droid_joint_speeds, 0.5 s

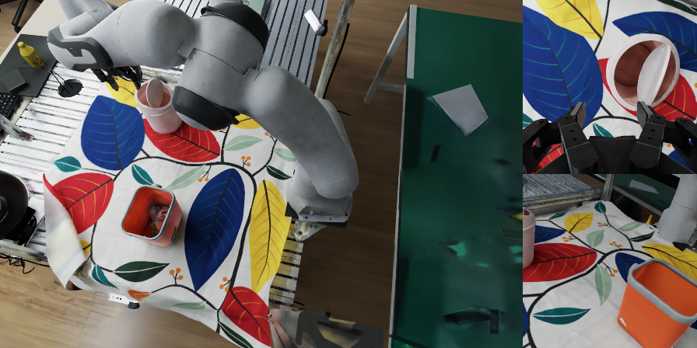R joints 23 33 -45 -95 27 116 -3, 645 -159 243, 0 3 -100, -95 -30 -1, 59. Camera 69 386 998, 10 -41 -91, -97 -23 0

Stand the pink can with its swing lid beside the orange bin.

[-0.08, 0.09, 0.00, 0.13, 0.04, -0.07, 0.08, 0.30]
